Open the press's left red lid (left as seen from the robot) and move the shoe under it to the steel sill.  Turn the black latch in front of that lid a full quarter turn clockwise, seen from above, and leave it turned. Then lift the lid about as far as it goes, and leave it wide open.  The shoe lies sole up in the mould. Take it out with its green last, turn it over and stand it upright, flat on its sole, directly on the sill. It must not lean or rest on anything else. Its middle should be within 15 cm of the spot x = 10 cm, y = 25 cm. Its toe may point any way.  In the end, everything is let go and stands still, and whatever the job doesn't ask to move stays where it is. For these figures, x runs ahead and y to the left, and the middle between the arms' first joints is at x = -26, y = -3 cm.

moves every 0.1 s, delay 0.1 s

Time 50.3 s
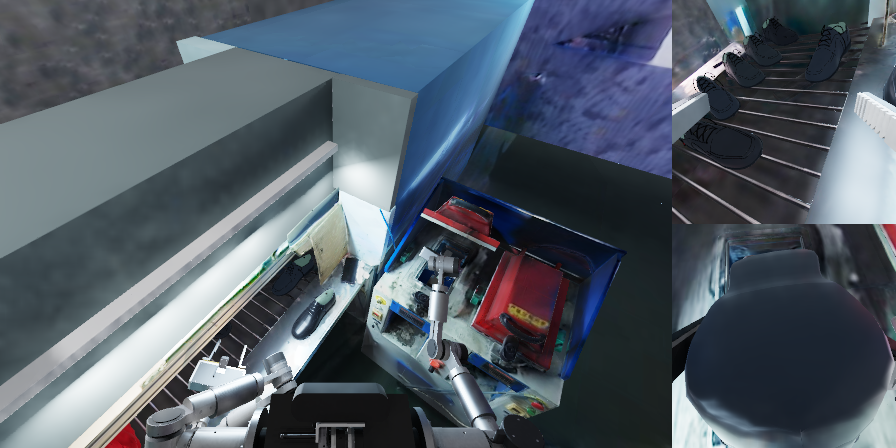C547 R625760433550569552572500431076e583735329 L403773350502535594595530487092e462734306

R500513499502500499490
R500514499502500499490
R500513499501500498490
R500513499501500498490
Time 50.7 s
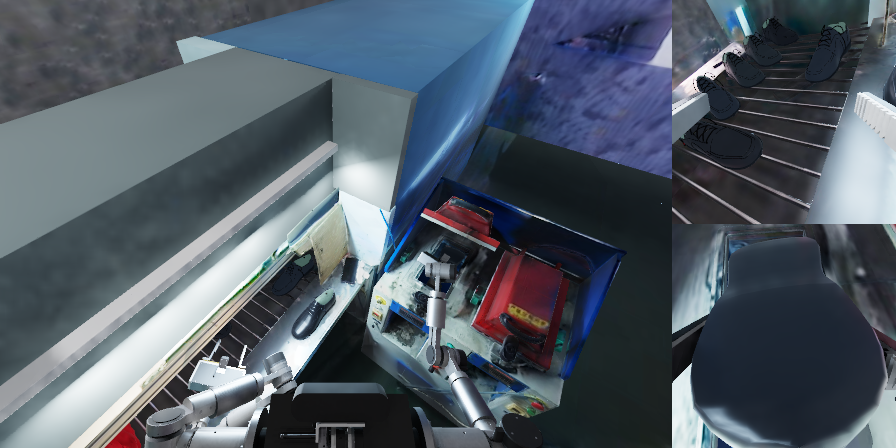C547 R625765433552566554572500431076e583739326 L403773350502535594595530487092e462734306

R501513499502499498490
R501512499
R500509500
R500507500501500499490
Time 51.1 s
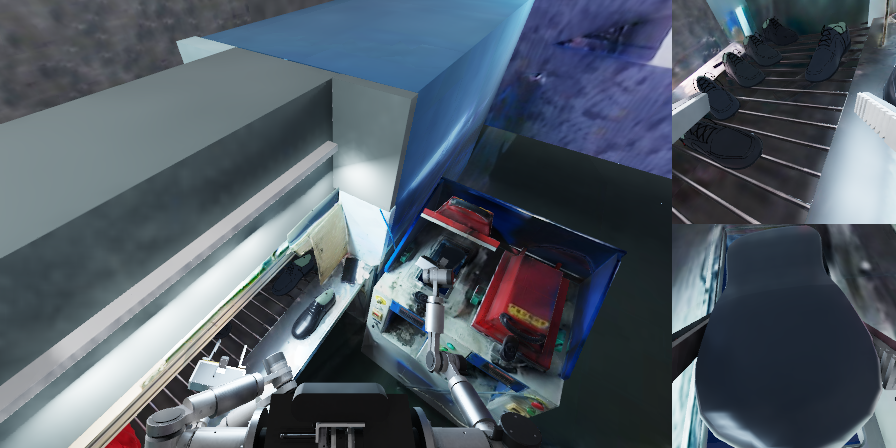C547 R625769433552564556573501431076e583742324 L403773350502535594595530487092e462734306

R500508499
R500509499
R501508499501500499490
R501506499
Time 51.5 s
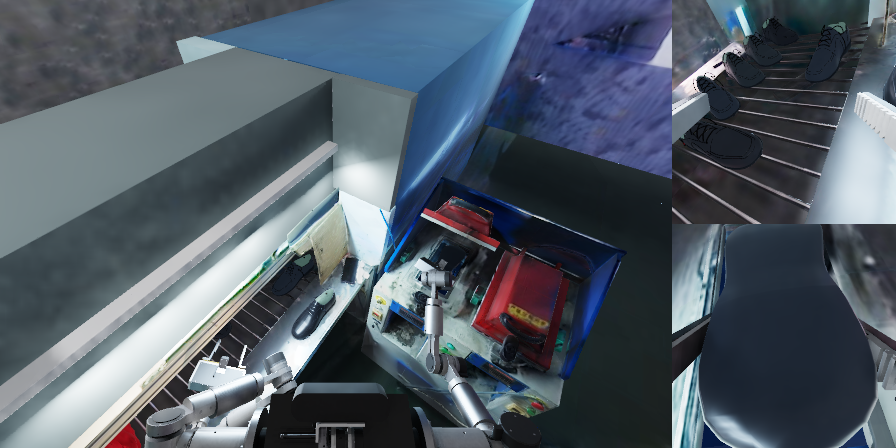C547 R625773433553563557573501431076e583744322 L403773350502535594595530487092e462734306

R500506499
R501506500500500499490
R501506500
R501505499
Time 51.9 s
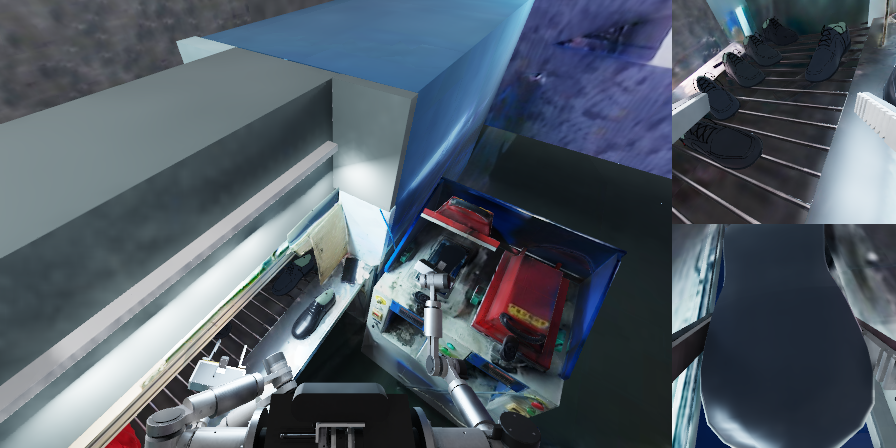C547 R625774433554562558573501431076e583745321 L403773350502535594595530487092e462734306

R500504499
R500504499500500499490
R500503499
R500504499
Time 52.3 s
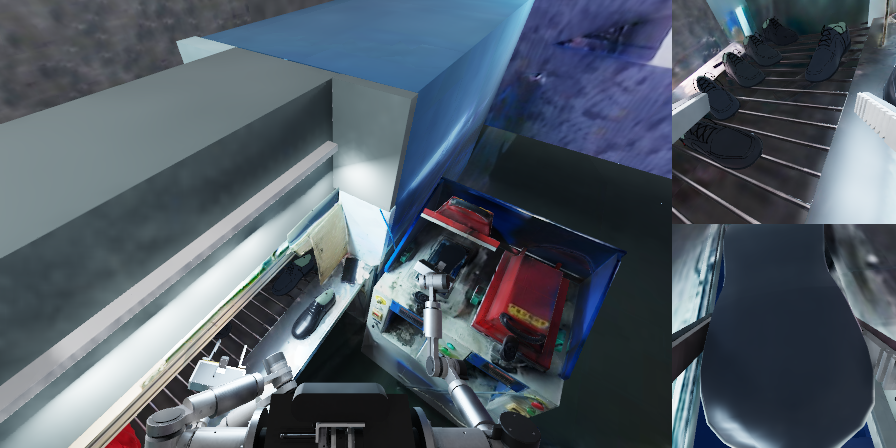C547 R625775434554560558573500432076e583746321 L403773350502535594595530487092e462734306

R501504500
R501505500
R500505499
R500504499
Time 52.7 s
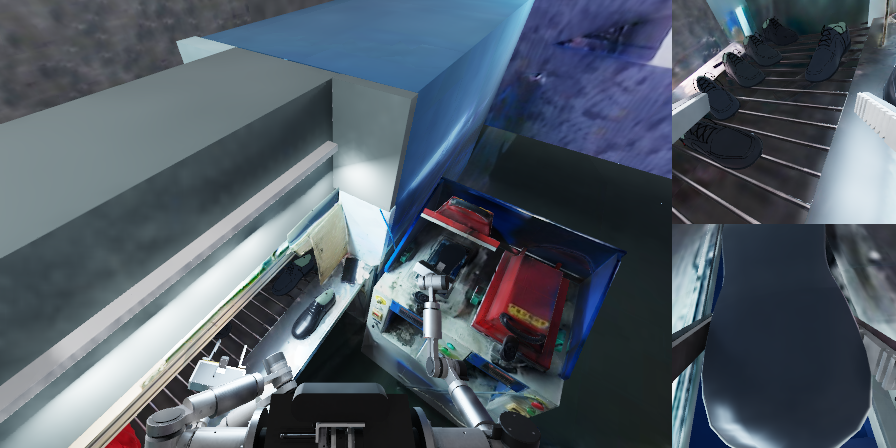C547 R625776434554560558573500432076e583746320 L403773350502535594595530487092e462734306

R501504499
R500504499
R500505499
R500505499
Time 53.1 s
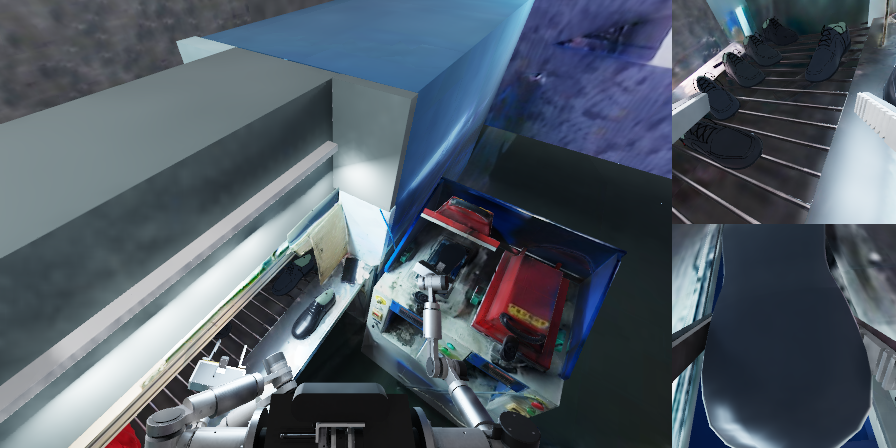C547 R625776434555560559573500432076e583746320 L403773350502535594595530487092e462734306

R500505499
R501504499500500500517
R501503499500500500517
R500504498499500501515
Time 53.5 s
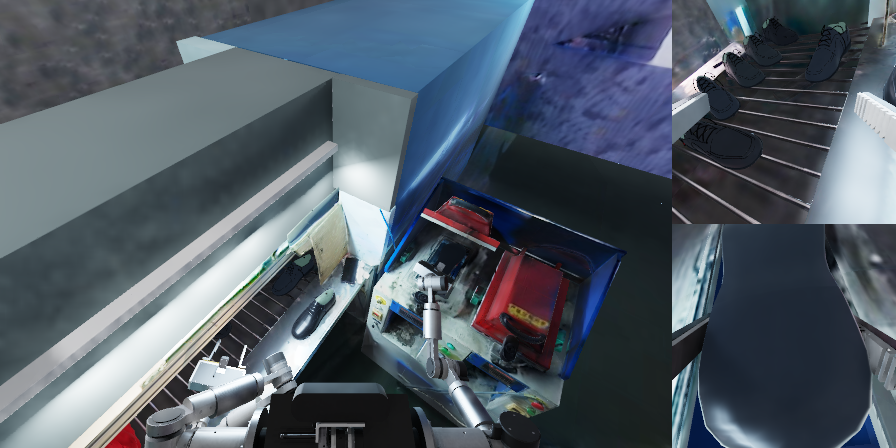C547 R625778434555559559573500432090e583747320 L403773350502535594595530487092e462734306

R500502499
hold
hold
hold
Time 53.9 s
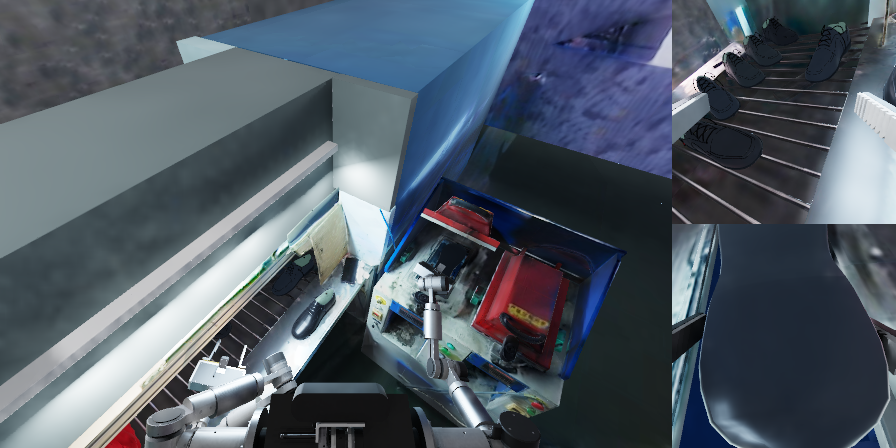C547 R625778434555560559573500432092e584747320 L403773350502535594595530487092e462734306

hold
hold
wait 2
R502501499500496500500
R506501499499492500500
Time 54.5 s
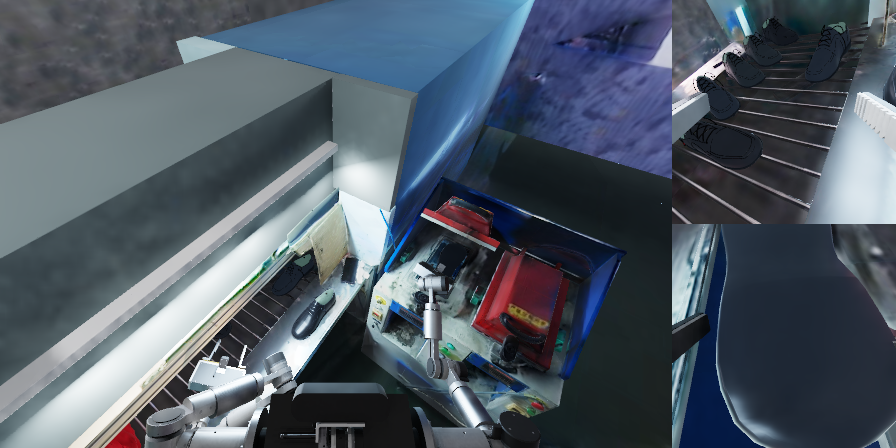C547 R625778433553560560575500434092e585747319 L403773350502535594595530487092e462734306

R509503502499493501500
R510503505500494501500
R508503506500497500500
R507502507
